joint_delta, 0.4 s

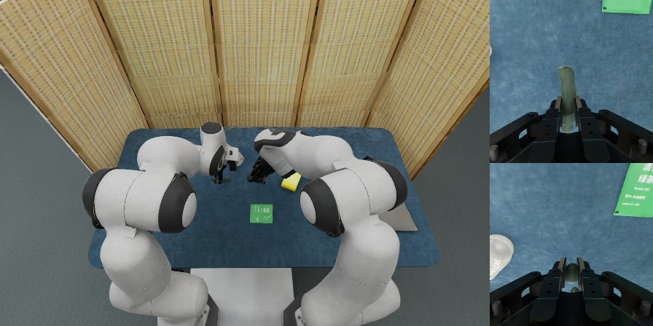R joints 17 16 2 -128 59 140 13, 504 19 114, -2 59 -81, -100 -4 -1, 14. L joints -4 7 -7 -138 1 145 31, 489 156 117, 0 0 -100, -100 -4 0, 14. Camera -114 12 1111, 57 3 -82, 5 -100 -1

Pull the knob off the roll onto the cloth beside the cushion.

R486476490467494489488486 L509506514509500497525486
